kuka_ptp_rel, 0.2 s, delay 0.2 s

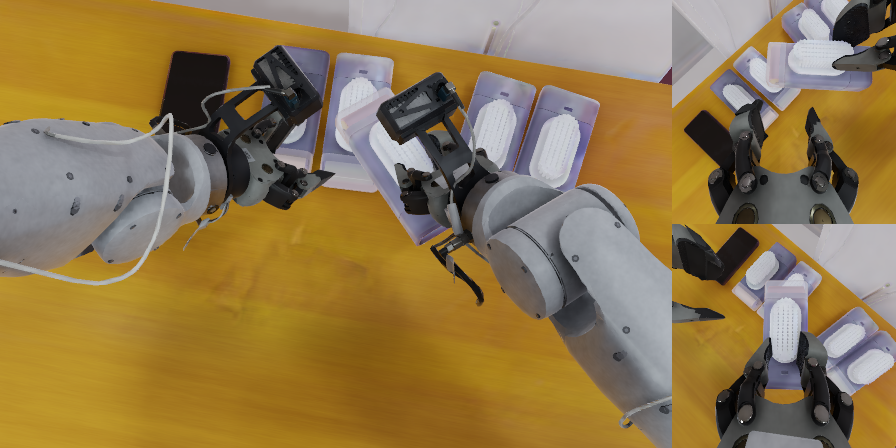R joints -29 -69 27 -79 -37 5 47, 564 25 140, 52 51 -68, 70 -72 0, 34. L joints -32 -73 77 -89 -34 -10 22, 549 144 141, 55 -51 -66, -68 -73 0, 55. Camera 228 45 882, 32 6 -95, 20 -98 0

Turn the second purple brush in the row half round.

R: PTP_REL {A1 -0.36, A2 1.46, A3 1.31, A4 0.06, A5 0.50, A6 -10.06, A7 0.09}
R: GRIP(0.0)
L: PTP_REL {A1 0.02, A2 0.61, A3 0.02, A4 1.81, A5 8.56, A6 -5.19, A7 2.02}
L: GRIP(56.2)
